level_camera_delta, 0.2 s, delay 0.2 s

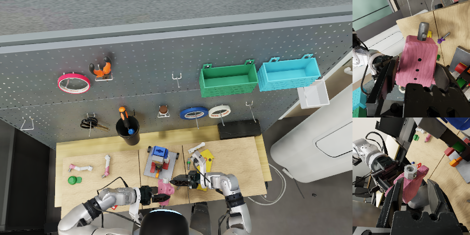R 0 1046 147, -95 32 4, 30 86 41, 37. L -39 1069 100, 85 51 11, -50 73 47, 57. Camera 1257, 1 93 36, 100 -1 0

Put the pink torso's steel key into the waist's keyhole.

R501491498494498504501 L500500500500500500460
